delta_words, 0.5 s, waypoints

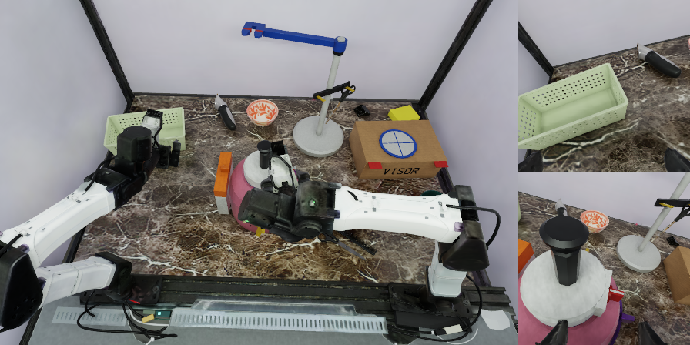R 63 610 402, -1 45 89, 98 -19 11, 54. L -275 661 557, -1 43 90, 97 21 -9, 91. Camera 863, 0 83 56, 100 0 0

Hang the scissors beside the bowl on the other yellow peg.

R right 77 down 59 near 31 tipnear 25 ccw 16 tipright 15 close 15 L right 0
